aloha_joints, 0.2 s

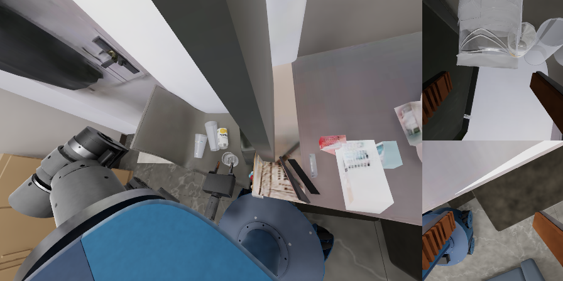R joints 57 14 -109 -84 -98 -147, 489 -487 453, 12 0 -99, 0 -100 0, 68. L joints 64 77 -58 67 99 32, 285 313 113, 85 38 -38, -43 90 -6, 67. Base. Head 42 79. Camera 321 38 790, 4 52 -85, 52 -74 -43
[1.112, 1.346, -1.013, 1.173, 1.727, 0.556, 0.98, 0.997, 0.241, -1.904, -1.473, -1.719, -2.561, 1.00, 0.000, 0.000, 0.000, 0.733, 1.371]

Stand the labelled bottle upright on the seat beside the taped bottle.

[1.088, 1.291, -1.185, 1.086, 1.738, 0.585, 1.00, 0.997, 0.241, -1.904, -1.473, -1.719, -2.561, 1.00, 0.000, 0.000, 0.000, 0.732, 1.373]
